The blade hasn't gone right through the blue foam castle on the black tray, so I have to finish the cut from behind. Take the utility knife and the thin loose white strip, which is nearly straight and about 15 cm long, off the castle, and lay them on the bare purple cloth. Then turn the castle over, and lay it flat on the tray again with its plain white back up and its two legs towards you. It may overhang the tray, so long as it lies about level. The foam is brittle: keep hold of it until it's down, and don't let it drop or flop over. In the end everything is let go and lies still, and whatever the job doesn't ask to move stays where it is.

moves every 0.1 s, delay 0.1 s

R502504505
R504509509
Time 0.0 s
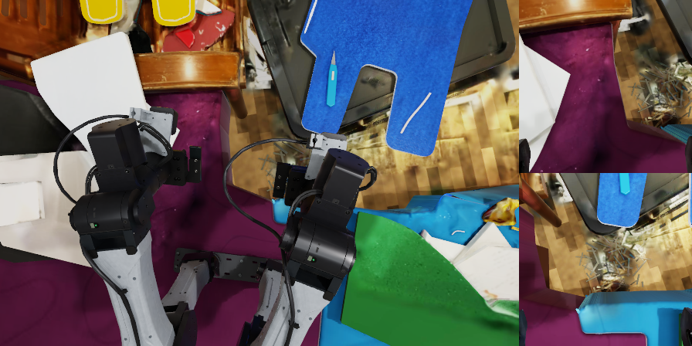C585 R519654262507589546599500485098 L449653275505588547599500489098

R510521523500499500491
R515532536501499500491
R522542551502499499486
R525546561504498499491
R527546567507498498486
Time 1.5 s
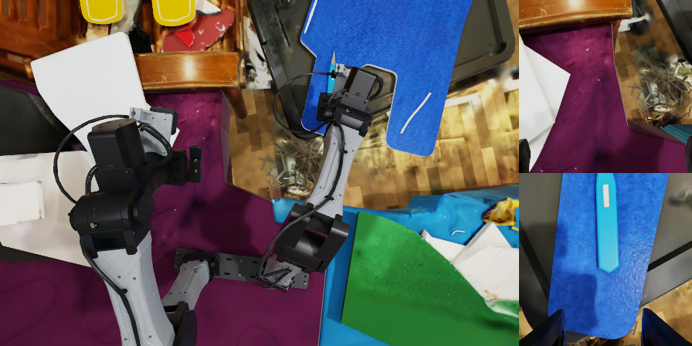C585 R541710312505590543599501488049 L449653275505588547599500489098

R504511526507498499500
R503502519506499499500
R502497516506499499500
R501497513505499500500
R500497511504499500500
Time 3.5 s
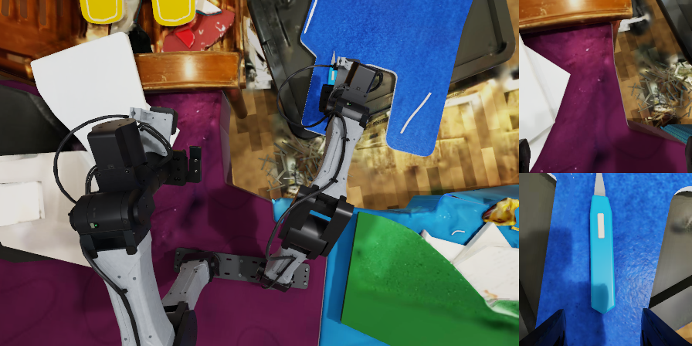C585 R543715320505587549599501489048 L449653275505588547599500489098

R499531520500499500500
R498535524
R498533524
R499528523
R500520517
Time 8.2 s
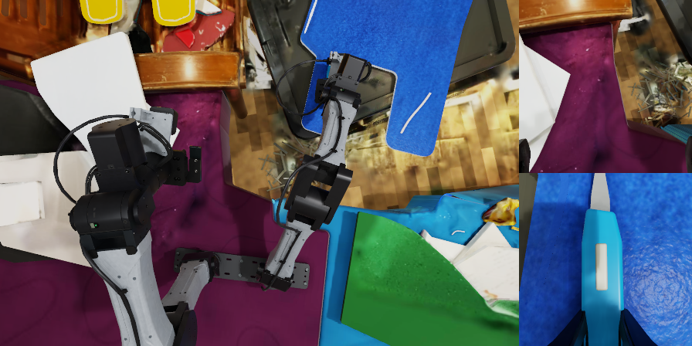C585 R542731329503589546600500492022 L449653275505588547599500489098

R456460448504479500490
R448470443505474500490
R445477442506472500490
R445479444507471500490
R447479446508471500490
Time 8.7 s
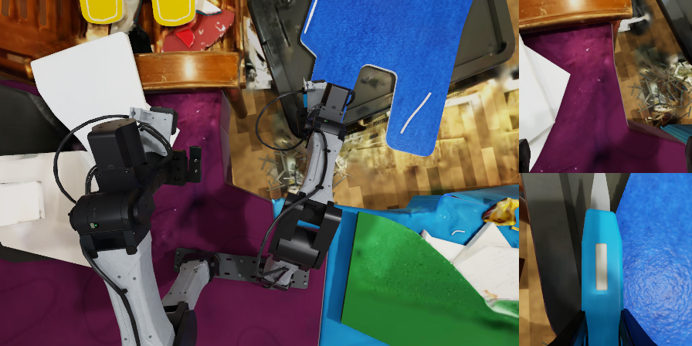C585 R524724305491590542599503517022 L449653275505588547599500489098

R447479446508471501490
R446481444508471501490
R445484441507470502490
R444486438506470502490
R443488435505470502490
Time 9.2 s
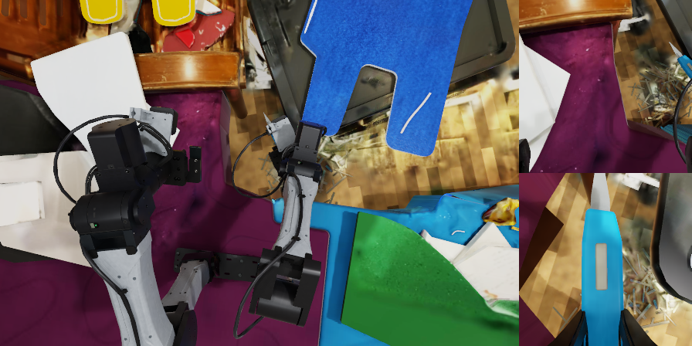C585 R504720282476589539587502549022 L449653275505588547599500489098

R443491432503471502490
R443494429502472503490
R445496428500473503490
R447497427499473503490
R449499427498474503490
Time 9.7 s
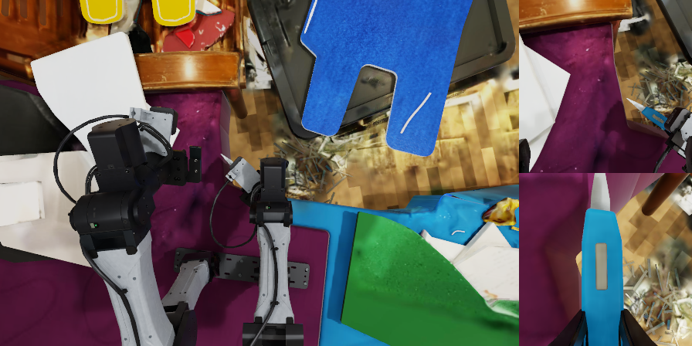C585 R481717258464588532563498578022 L449653275505588547599500489098

R451502427497476503490
R461509436496481502490
R471514447495487501490
R485521465496495500490
R492524478497499500490
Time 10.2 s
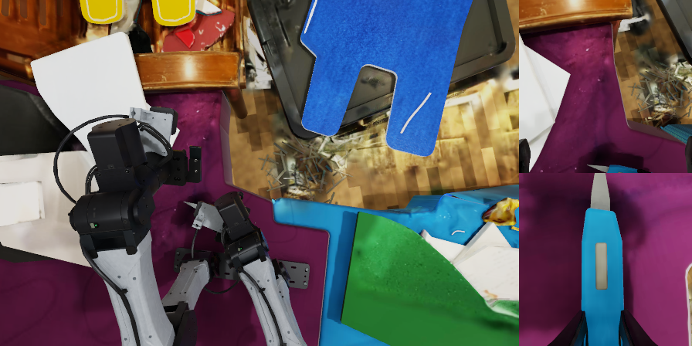C585 R462719234454587516533500594022 L449653275505588547599500489098

R498523492
R498520500502503502490
R499515503503502503490
R498509503503501503490
R498503503503501503519
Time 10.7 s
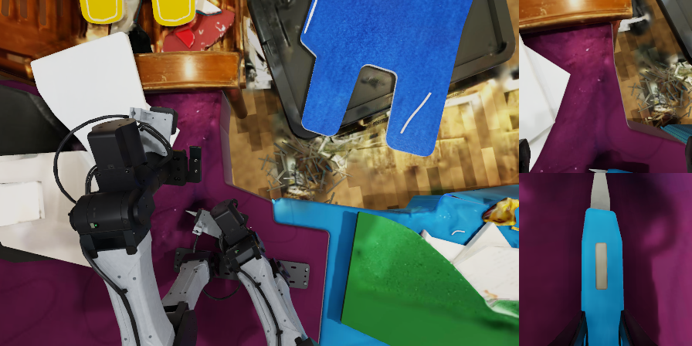C585 R461727230455588513532502595022 L449653275505588547599500489098

R499501502503501503519
R500501500502501502514
R501502498
R502502497
R502502497
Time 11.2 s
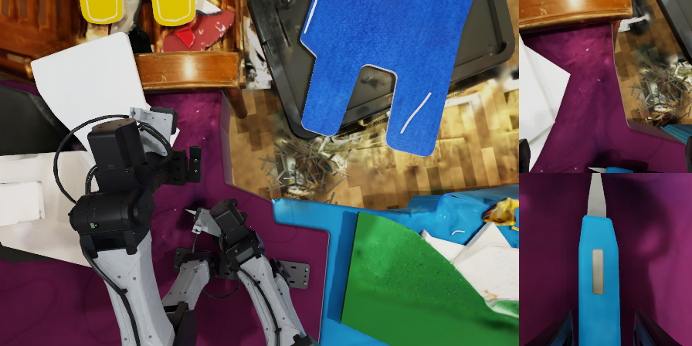C585 R460727232454587516533500594040 L449653275505588547599500489098

R502502496
R502502496
R502503496
R502502496
R502502496
R502503496
R502502496
R502503496
R502503496
R502503496
R503503496
R503503496
R502502497
R501500498
R501500498
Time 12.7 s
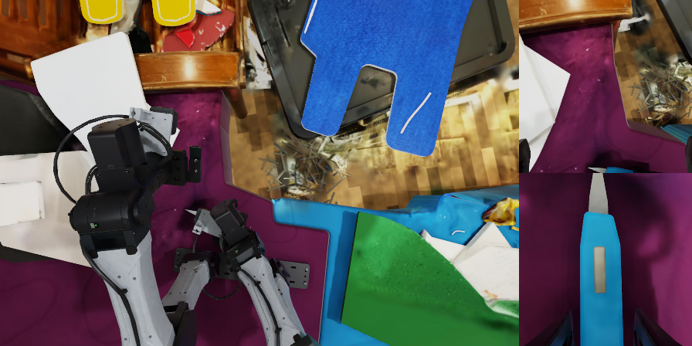C585 R461728231454587515533501594040 L449653275505588547599500489098

R501500498
R501500498
R501500498
R501500498
hold
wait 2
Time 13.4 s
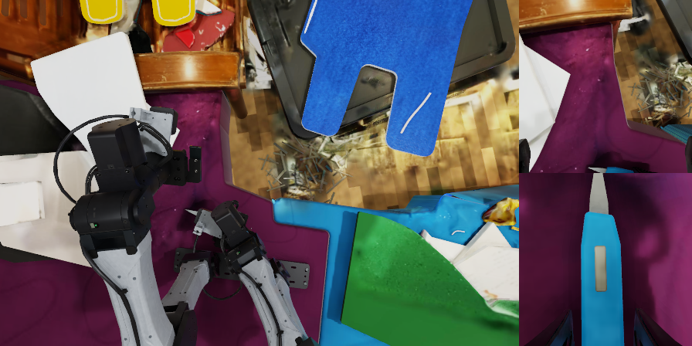C585 R461728231453587517533500594040 L449653275505588547599500489098

hold
R501496499
R501491499
R502478500
R503465502499501500500
R512458509500505500500
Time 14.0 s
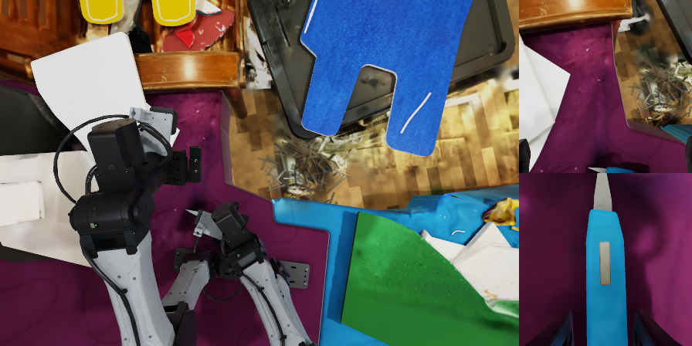C585 R461725230453587517533500594040 L449653275505588547599500489098

R524459513499510500500
R544473517497517499500
R556482519496520499500
R565489524496522500500
R567489528498522501500
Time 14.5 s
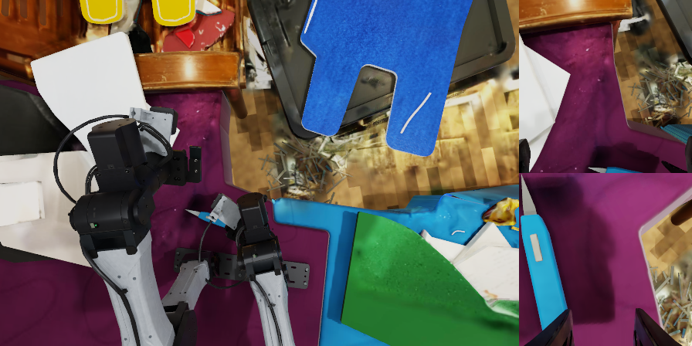C585 R477713240460586531558498581040 L449653275505588547599500489098

R565489532500522501500
R563488534502521501500
R563486538504521501500
R566484543506523500500
R569484546506525500500
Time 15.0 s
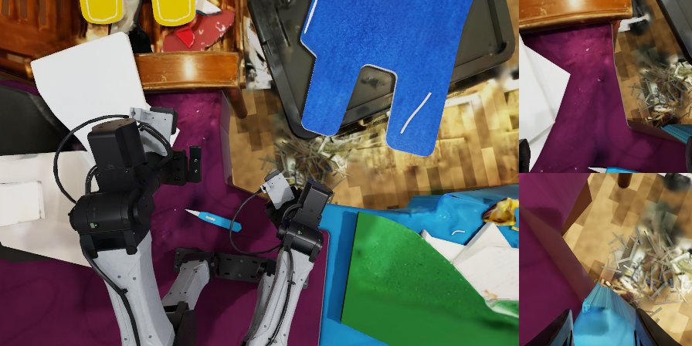C585 R505712251474588539585502552040 L449653275505588547599500489098

R571485547506527500500
R575485548506530499496
R578486548505532499500
R581487546504533498500
R582487545504534498500
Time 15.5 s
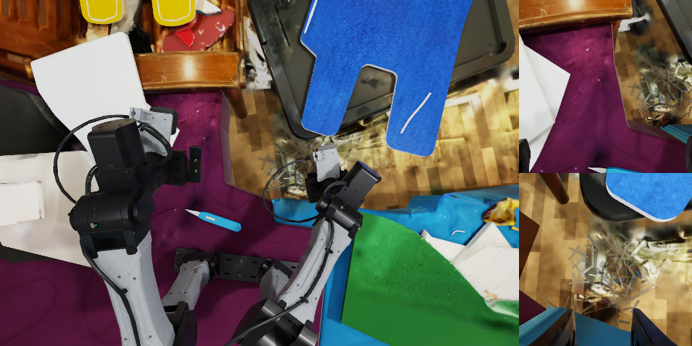C585 R532709267490587549598502518037 L449653275505588547599500489098

R583488543503535498500
R583488542503536498500
R585489542503537499500
R586490541502538499500
R585491538502538499500
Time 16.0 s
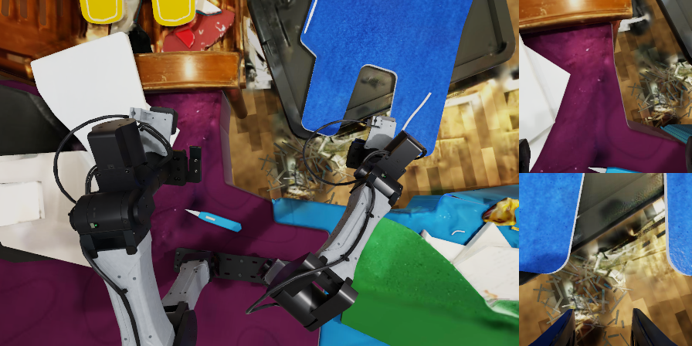C585 R562706284512586550597500477037 L449653275505588547599500489098

R583493535501537499500
R573503529500533500500
R565513524499529501500
R548526517498521502500
R537534512497515503500
